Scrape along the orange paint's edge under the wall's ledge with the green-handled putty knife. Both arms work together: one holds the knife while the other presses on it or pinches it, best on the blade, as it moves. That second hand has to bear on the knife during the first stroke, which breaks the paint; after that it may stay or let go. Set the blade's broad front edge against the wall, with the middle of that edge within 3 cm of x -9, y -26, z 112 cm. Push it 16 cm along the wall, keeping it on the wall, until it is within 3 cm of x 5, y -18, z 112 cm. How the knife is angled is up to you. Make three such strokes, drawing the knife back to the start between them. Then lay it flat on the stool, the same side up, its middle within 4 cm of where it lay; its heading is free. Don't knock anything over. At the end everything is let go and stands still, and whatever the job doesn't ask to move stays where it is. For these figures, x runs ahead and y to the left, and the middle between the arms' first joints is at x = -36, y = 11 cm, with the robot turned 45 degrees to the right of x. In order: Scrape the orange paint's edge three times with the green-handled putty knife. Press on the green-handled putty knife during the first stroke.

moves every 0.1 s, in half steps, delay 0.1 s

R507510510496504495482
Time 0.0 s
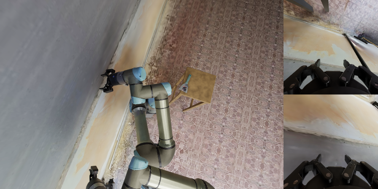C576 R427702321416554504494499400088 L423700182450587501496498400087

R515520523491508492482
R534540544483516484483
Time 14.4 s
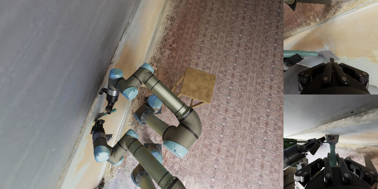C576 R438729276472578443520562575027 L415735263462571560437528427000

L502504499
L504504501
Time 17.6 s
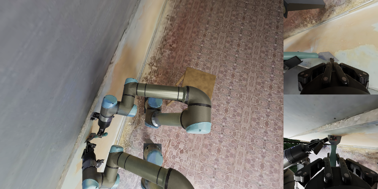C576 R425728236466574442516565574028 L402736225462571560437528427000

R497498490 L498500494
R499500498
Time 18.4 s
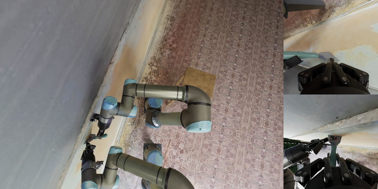C576 R427728237465574442515565574028 L402733224462571559438528427000

R537502575 L507414489493496492500
R531500591 L509406487493496492500
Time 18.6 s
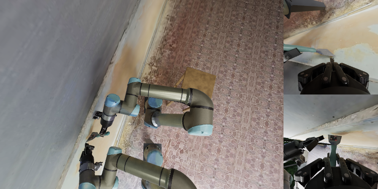C576 R431728243465574442515565574028 L403726223464574557440528425000

R531500591 L509414489493496492500
R527498592 L507432489494496493500
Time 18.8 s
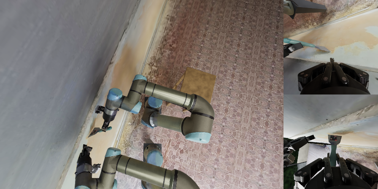C576 R433728251465574442515565574028 L404718222465576555441528424000

R527498592 L504446493496496495500
R527496592 L501474496
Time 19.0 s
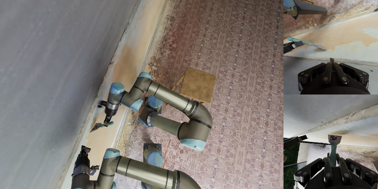C576 R436728259465574442515566574028 L404713221466577553443528423000

R525498593 L499488498
R514498577
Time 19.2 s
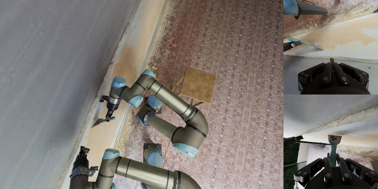C576 R439728269465574442515566574028 L404711221466578553443528423000

R503500560
R495498531
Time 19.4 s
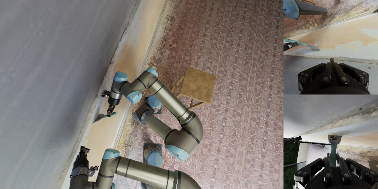C576 R439727273465574442515565574028 L404711221466578553443528423000

R490498515499504498490
R489496493
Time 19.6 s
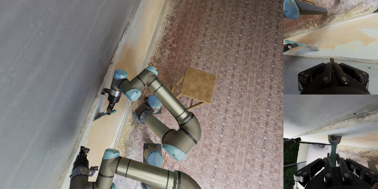C576 R438727275465574442516565574028 L404711221466578553443528423000

R488498481
R486498458500502500490
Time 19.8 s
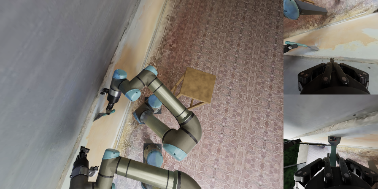C576 R437727274464574443517565574028 L404711221466577553443528423000

R482500445500504500490
R479498435
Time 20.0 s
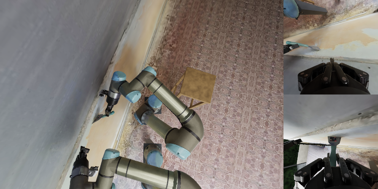C576 R435726269464574443517565574028 L404711221466577553443528423000

R479500435499504498490
R479500435
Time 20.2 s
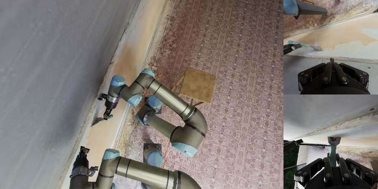C576 R433726263463574443518565574027 L404711221466577553443528423000

R478500433499504498490
R479500435
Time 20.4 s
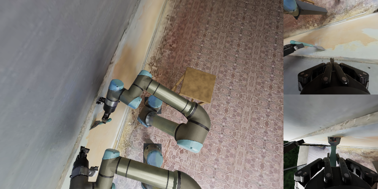C576 R431726257463574444519565573027 L404711221466577553443528423000

R479500435499504498490
R479502437
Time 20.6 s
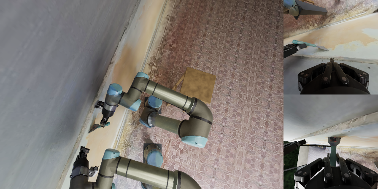C576 R428725250462574444520566573027 L404711221466577553443528423000

R479502435499504498490
R477502436
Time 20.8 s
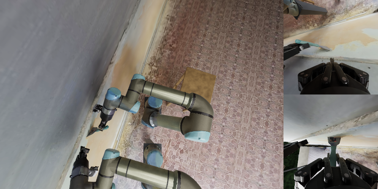C576 R427725246462574444520566573027 L404711221466577553443528423000

R477502436
R483502451500502500490
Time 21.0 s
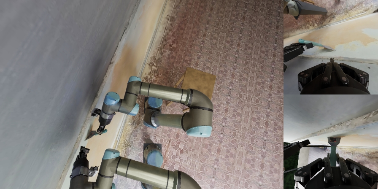C576 R425725240462574444521566572027 L404711221466577553443528423000

R487500464
R494500485
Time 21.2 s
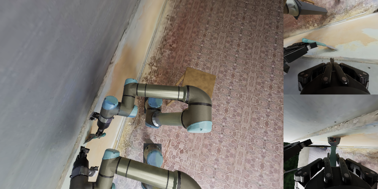C576 R424725236461573444521566572027 L404711221466577553443528423000

R496502495
R499500502
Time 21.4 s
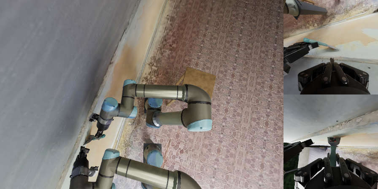C576 R423725235461573444521566572027 L404711221466577553443528423000

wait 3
R514502512
R528502525
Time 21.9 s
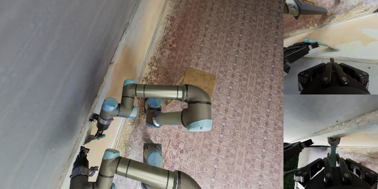C576 R423725235461574445521566572027 L404711221466577553443528423000

R539502555
R537502577
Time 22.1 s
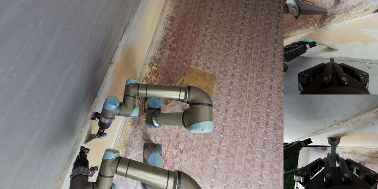C576 R427725239461574445521566572027 L404711221466577553443528423000

R534502594
R532504593
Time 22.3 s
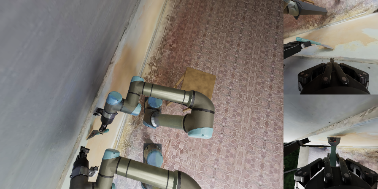C576 R431726250461574445522566572027 L404711221466577553443528423000

R532502593
R530500593
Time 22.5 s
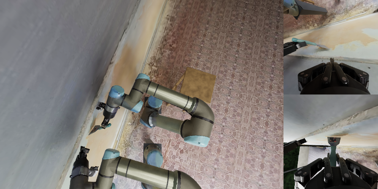C576 R433726256461574445522566572027 L404711221466577553443528423000

R528500596
R526500595
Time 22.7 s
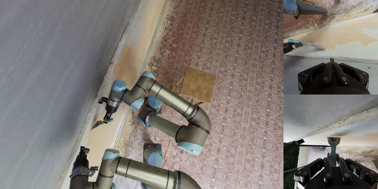C576 R436726265461574444522566572027 L404711221466577553443528423000

R515500579
R506500561
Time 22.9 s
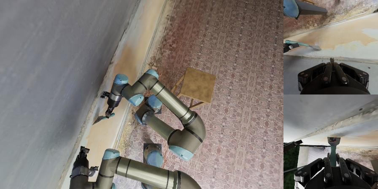C576 R438726273461574445521566572027 L404711221466577553443528423000

R493500533
R491500517500502500490
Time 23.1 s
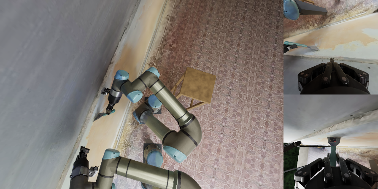C576 R437726277461574445521566572027 L404711221466577553443528423000

R487498491
R487498479501504502490
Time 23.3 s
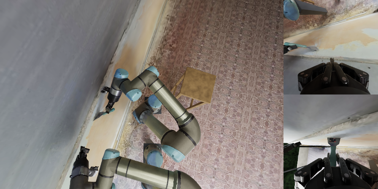C576 R436726277460574445522566572027 L404711221466577553443528423000

R485500456
R482500445
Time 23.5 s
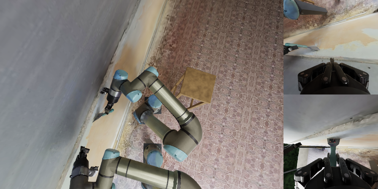C576 R435726274459574446522565572027 L404711221466577553443528423000

R478500433
R479500435500502500490
